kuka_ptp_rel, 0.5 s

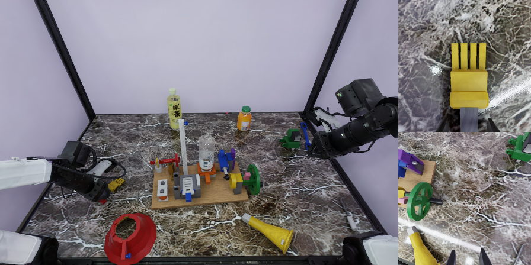R joints 14 62 68 -69 -6 -2, 237 -331 223, 42 21 -88, 28 -96 -10, 22. L joints -8 74 31 -26 7 21, 245 343 19, 31 -18 -93, -49 -87 0, 38. Camera -171 -6 653, 76 1 -65, 0 -100 -1

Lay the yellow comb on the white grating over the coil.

R: GRIP(20.9)
L: PTP_REL {A1 0.14, A2 0.09, A3 0.08, A4 0.03, A5 0.05, A6 0.17}
L: GRIP(37.5)
